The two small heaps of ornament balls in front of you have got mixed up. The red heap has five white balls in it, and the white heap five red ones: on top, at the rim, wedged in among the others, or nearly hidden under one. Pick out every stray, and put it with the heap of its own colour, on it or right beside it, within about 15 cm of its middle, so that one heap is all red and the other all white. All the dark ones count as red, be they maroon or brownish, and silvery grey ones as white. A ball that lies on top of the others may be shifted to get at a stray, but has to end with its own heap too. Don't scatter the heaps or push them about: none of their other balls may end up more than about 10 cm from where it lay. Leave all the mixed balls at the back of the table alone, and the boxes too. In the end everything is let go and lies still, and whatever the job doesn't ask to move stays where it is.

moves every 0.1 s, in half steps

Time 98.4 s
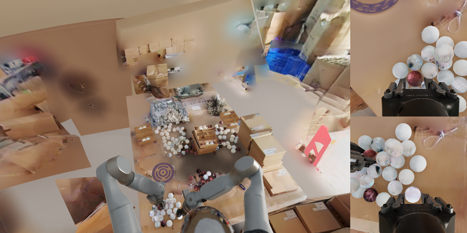C545 R500824330473596498593526527036e593702353 L466825343500600500591500459041e427666336

Re492492503
hold
hold
hold
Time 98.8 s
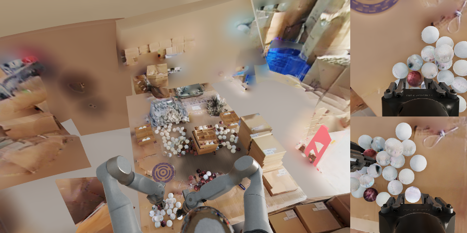C545 R500824330473596498593526528036e592701353 L466825343500600500591500459041e427666336

R498500502500500500514 L500500502500500502484
R498500502500500500506 L500498502500500502484
L500498500500500500489
R500498498 L498498500500500500489
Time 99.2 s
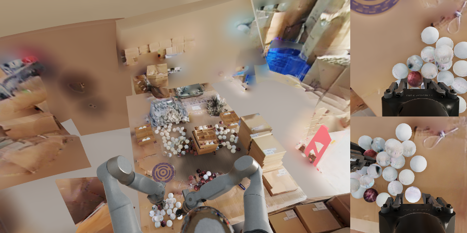C545 R500824330473596499593526527043e592701353 L466825344500600501591500458037e428666336

R504488500 L498488498498500500489
R508476501 L500478498
R511470505 L502474500
R507476505 L502480498
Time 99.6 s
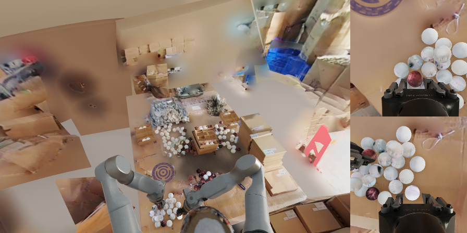C545 R501820330473596498592526528042e594698353 L466821344500600500591500458037e427662334

R509480507500498500500 L502478498
R513478508500494498500 L504474500500498498490
R516476512502494498500 L504472500e478484483
R514474514502494500500 L504472500500498496490e477484481
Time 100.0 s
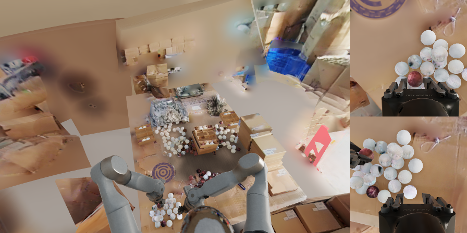C545 R503816332474597497592525531042e596694353 L466816344501600500591499459036e425659332

R514476512502494500500 L506474499
R514480516502492498500 L508476503500498498490
R516484518502490498500 L510476503500496496490
R517486526502492498500e521490491 L513474508
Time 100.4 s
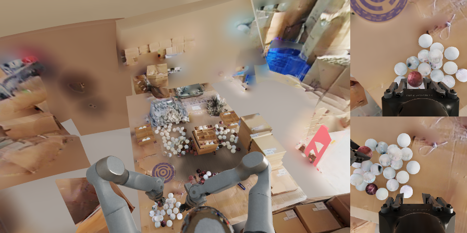C545 R506812335476597496590524538042e599689352 L468811345503600500592497461036e423656329

R519488526502492498500e523492491 L513476506500498496490
R515488524504494500500 L515478506500498496490
R515490526504494500500 L517482510500496496490
R519494524502492498500 L522486513500498496490
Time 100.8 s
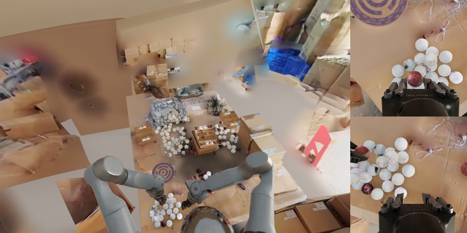C545 R510810339477597496587522543042e602687350 L471807346506600499593495463036e422653328

R520498528502492498500 L522488517501498496490
R520498530502492498500 L522490517501498496490
R520498528502492498500 L522490515500498496490
R520498528502494498500 L522494517500498496490
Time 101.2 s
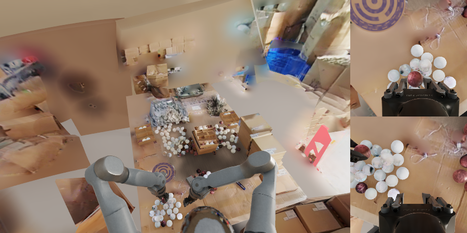C545 R513809344479598496584521549042e604684350 L475805350508600499593492464036e423653328

R520500528502494498500 L523498519501496496490
R520500530504492498500 L522500515500496496490
R520500530504492498500 L524500517
R519498526502492498500 L524498517500498496490
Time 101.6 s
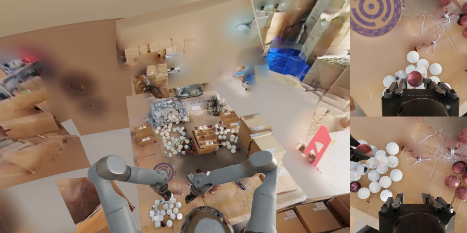C545 R517809348480598496581519555042e605682349 L480805353511599500594490466036e425654330

R520500528502492498500 L524500517501498496490
R520500530502494498500e490472499 L522502515500496496490
R520500528502494498500e484464502 L524502517500496496490
R522498530503490496500 L523500519500498496490
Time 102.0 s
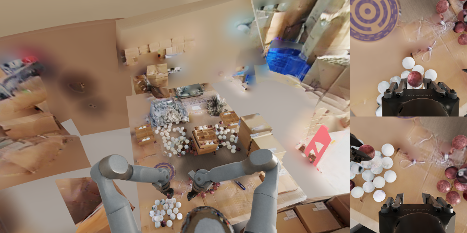C545 R520809353482598495578517560042e604678349 L484805356514599500594487469036e426656331

R520500528501492496500 L522500517500498496490e495518507
R518500528502492498500 L524502517500496496490e493520505
R518500528504492498500e474462501 L524502515500496496490
R519500526502492498500e466452502 L522500517501498496490
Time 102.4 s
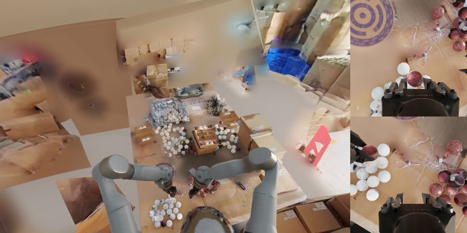C545 R523808358483598495574516565042e601674349 L489805359517599500594484470036e426659333

R524498531503490496500 L522500517501498496490
R524500529503492496500 L522502515
R519500526502492498500e472468500 L524502517500498496490
R519500526502492498500e462460501 L524502517500496496490e493524507
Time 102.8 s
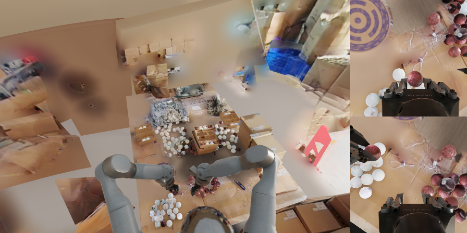C545 R526808363485599495570514570042e597668349 L493806362519598500594482472036e428661334

R524498533503492496500 L524500517500496496490e491526505
R522498530503492496500 L524500517499496494490
R520500528502492498500e472476500 L523500519
R517500526502492498500e464470499 L522502515500498496490
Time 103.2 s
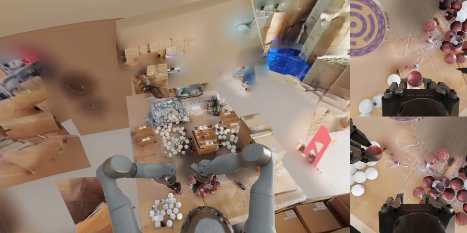C545 R530808368487599495566513574042e592664349 L498806366522598500594479474036e427665335

R524500531503492496500 L526502515e497522506
R520498528504492498500 L522502517500496496490e493526507
R520498528502492498500e478484499 L525500519500496496490
R519498526502492498500e472482500 L520500518500496496490
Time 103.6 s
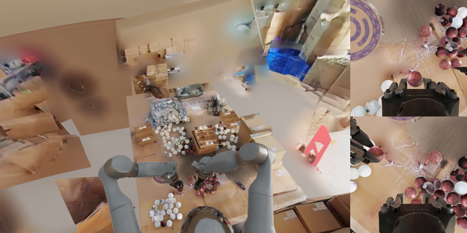C545 R533808373489599495561511579042e589661349 L503806369525597500594476476036e427669337

R522500530503490496500 L522500515
R519500526502492498500 L522502515500496496490e495526505
R518500528502492498500 L526500517e491532505
R520500528502492498500e480492501 L522502517500496496490
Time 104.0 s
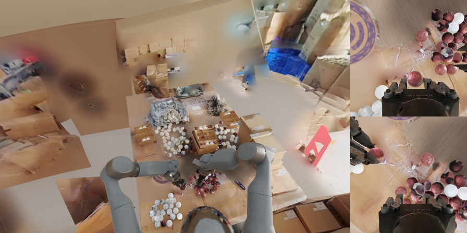C545 R537807378490599496555509583042e586659348 L507807372527596501594474478036e427673338

R519502524502492498500e476490501 L525500519
R522500528503492496500 L522502517500498496490
R520498528503492496500 L524500517499498494490e495528505
R520498528502490498500 L522502517500496496490e490532503
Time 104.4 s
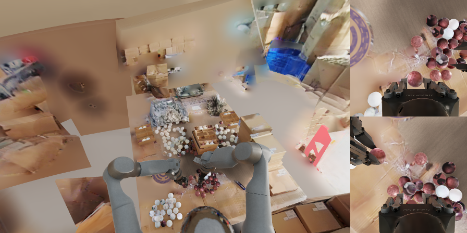C545 R540807382493600497550507586042e583658349 L512807375530595501594471480036e428677339

R519498526502490498500 L522502517501496496490
R519500526502494498500 L524500515
R517502524502492498500 L524502515500498496490
R517504526502492498500 L526502517499496494490e500530504
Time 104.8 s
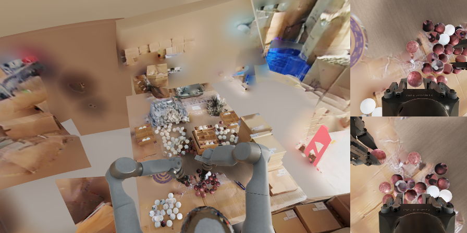C545 R544807388494600497545505589042e583659349 L517807378532595502593468481036e429680340

R517504524502492498500 L522504517500496496490e498532502
R519504524502490498500 L520504518500496496490
R519504522502492498500 L522502517
R517508522502492498500 L522506515500498496490
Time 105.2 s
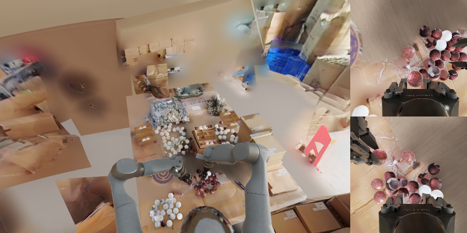C545 R547807392496600498539503592042e582660349 L521808381535594502593466483036e430685341

R517512520502492498500 L522510513500498496490e504526503
R516514518502492498500 L516512512500496496490e502528502
R514512516500494498500 L516510512
R512512515500494498500 L514508512
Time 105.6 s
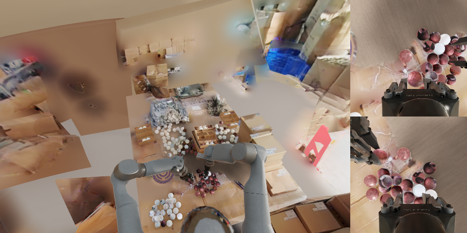C545 R550809396497600499534502594042e581662350 L524810384537593503592464485036e431689342

R512510515502494498500 L515506510500498496490
R509508509e511514505 L511504507
R505512505500496498500e513516504 L507508505
R502514504 L508510503
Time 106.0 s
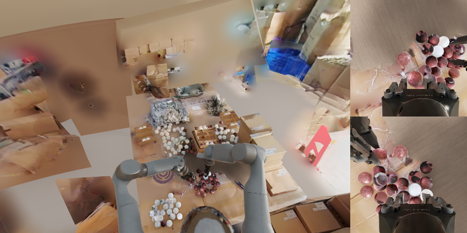C545 R551810398499600499531501595042e581664351 L526812385538592503592463486036e433691342

R502514502 L506512501e498518500
R502512504500498500500 L504510503500498498490e496518499
R504512503 L502508504
R504512501500498500500 L502508504
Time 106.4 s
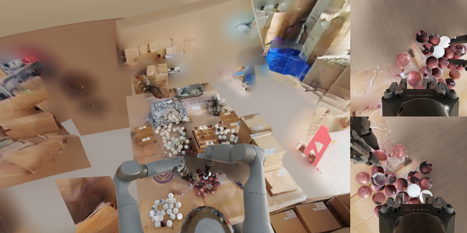C545 R552812399498600499529501596042e581666352 L527814385539592503592462487036e433694342

R504514501502496498500 L502508504
R504514501 L504508501
R502512502e512516502 L504508501
R504512501500498500500e514516502 L504510501500498498490
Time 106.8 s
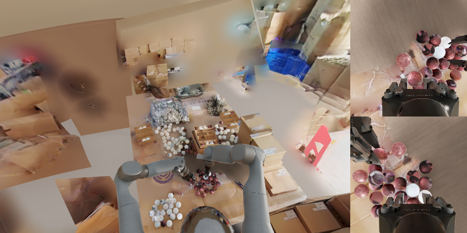C545 R552814400500600500527500596042e582668352 L527815386539592503591462487036e434695343

R500512502 L502510502
R502512502500498500500 L500510502
R504512501 L502508504
R504510500500498500500 L502508502
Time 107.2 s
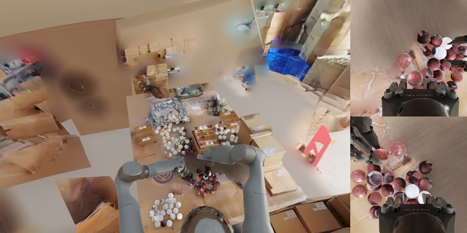C545 R553816400499600500526500596042e582670353 L528817386540592503591461488036e434696343

R502506500 L502506500
R502504500
R502504500
R502504500
hold
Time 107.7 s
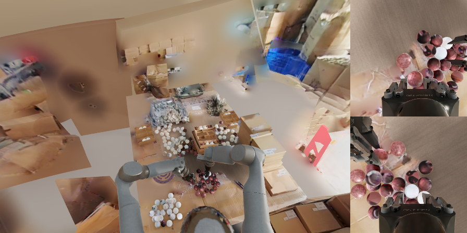C545 R553816400499600500526500597042e582670353 L528818386540592503591461488036e434697343

hold
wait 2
R500506498 L500504502
R500512498 L500510502
R500514498 L498512500
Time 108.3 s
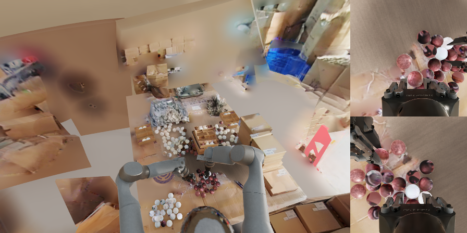C545 R553818400499600500526500597042e582671353 L528819386540592503591461488036e435697343

R502512500 L498510500
R500510500 L498508500
R500510502 L500508500
R500510502 L500510500
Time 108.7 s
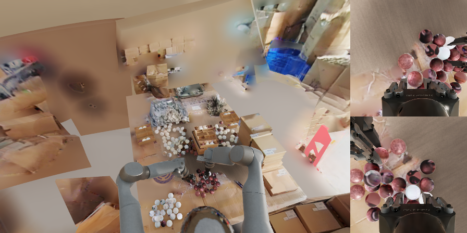C545 R553820400499600500526500597042e582673354 L528821386540592503591461488036e435699343

R500510502e510514503 L500510500
R500510500e512514502 L498510500
R498506500 L500506500
R500504502 L500504502
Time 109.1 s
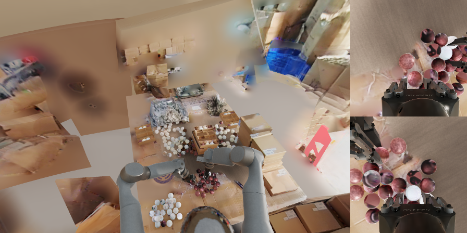C545 R553822399499600500526500597042e583675354 L528822386540592503591461488036e436700343

R500506502 L500506502
R500510502 L500508500
R500510502 L500510498e506494503
R498508502 L500508500e508494503
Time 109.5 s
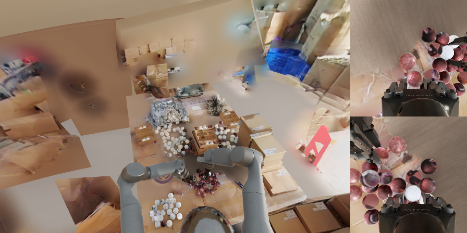C545 R553824400499600500526500597042e583676354 L528824386540592503591461488036e437700343

R498506502 L498504502
hold
hold
hold
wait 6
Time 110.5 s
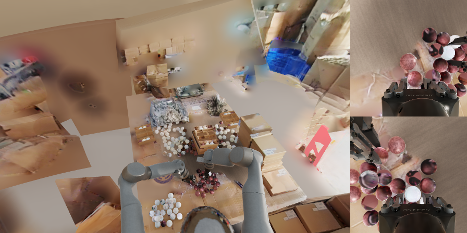C545 R553824400499600500526500597042e583677354 L528825386540592503591461488036e437700343

R500500500500500500483 L500500500500500498514
R500500500500500500483 L500500500500500498505
R500498500500500500488 L496500500
R500498500500500500489
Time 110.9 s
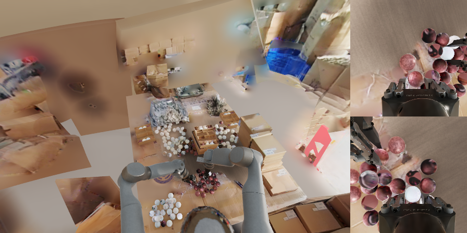C545 R553824400499600500526500597036e583677354 L528824387540591503591460488042e437700343

R498488498500500500489 L494490497
R498476498500500500489 L488480498
R498470500 L488472498
R498476498 L494476497
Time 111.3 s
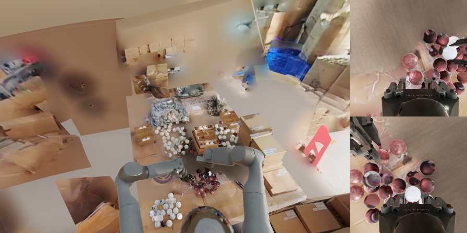C545 R552820400499600501526500597036e583674354 L525821386540592503591461488041e434697343

R493480495 L493478491502504500500
R489478491498502502490 L489478489502510502500
R487474492 L486476488502512502500
R487472494498504502490 L489476489502510502500
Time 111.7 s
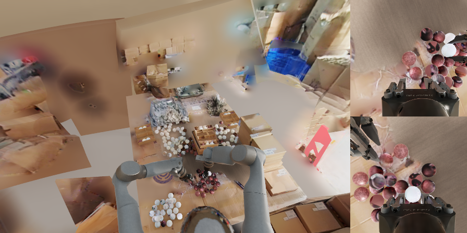C545 R550816399499600500527500596036e584671353 L523816385539592502591462482041e432693342

R487476494 L486478488500508502500e498468498
R483482492499504504490 L486482484500512502500e500466500
R478486489499504504490 L484484482502514504500
R478488489499504504490 L485486478502514504500
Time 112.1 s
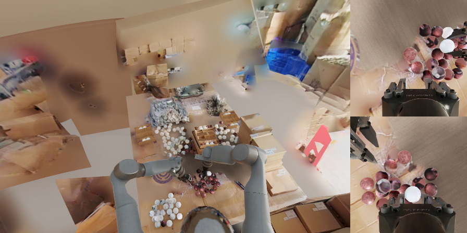C545 R546813397496600499529502596036e584668352 L519813382537593501590465474041e431687341

R476486487499504504490 L485484478502514502500
R478488489499504504490 L485486480502512502500
R476492489499504504490 L485490478502512502500e506464497
R476496489499506504490 L487492473502514502500e510460499
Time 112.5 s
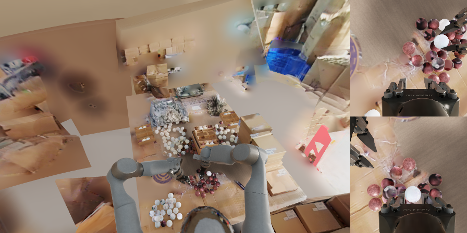C545 R541811395493600498532504595036e584667352 L516811378535594499587467465041e430682341

R474498487499506504490 L483494474502514504500
R476498485e488494500 L485496474500514504500
R478500485498504502490e486494500 L485496474500514504500
R476498487498502502490 L485496476502512502500e510466499
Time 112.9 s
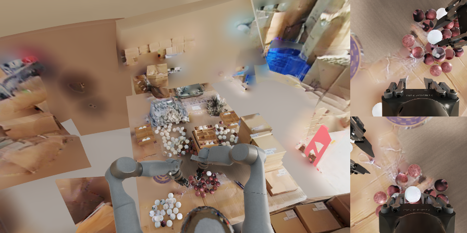C545 R535811392491600498535505594036e582667352 L512810373533594497584469455041e430677340

R476498489499504504490 L485496474502512502500e514460498
R472498487499504504490 L482498472502514504500
R474500483499504504490 L486498469502514504500
R476502483 L486498471500514502500
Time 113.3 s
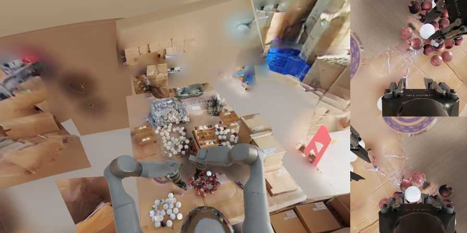C545 R530811391488599498537506593036e582667352 L509809369530595496581473447041e431672339

R476502483496504502490 L487498473500514502500e516468498
R474502485497504504490 L483498476502512504500e522462497
R474502487 L483498474502514504500
R474500485499504504490e488496500 L484498470500514502500
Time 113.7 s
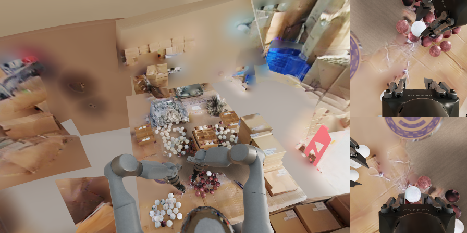C545 R525811388485599497539509592036e581668352 L505809364527596495576475439041e433667339

R474500483499504504490 L486498471502512502500
R480500486498504502490 L487498473502512504500e516472496
R476498487 L484498472500514504500e520470498
R472500485498502502490 L484498472502514504500
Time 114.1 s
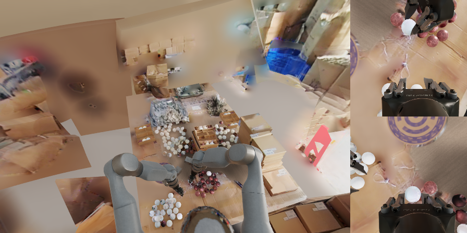C545 R520811386483598497541510591036e579668352 L502809360524597495570479432041e435663338

R471502481499504504490 L482500472502512502500
R476502483499504504490 L484498472500512502500
R476500483497504504490 L485498474500512502500e511480495
R474500485497504504490 L486496471502514504500e514478496
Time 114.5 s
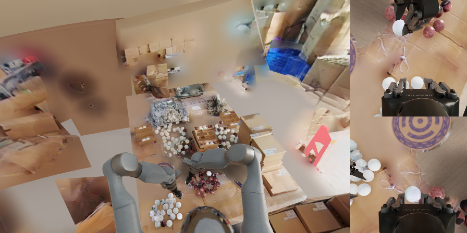C545 R515811383480598497544512589036e579669353 L499809355522597494564481426041e435660337

R474502485 L484498470502514504500
R474502483498502502490 L484498470502514502500
R474502483499504504490 L485498474500512502500
R476502483499504504490 L486498471500512504500
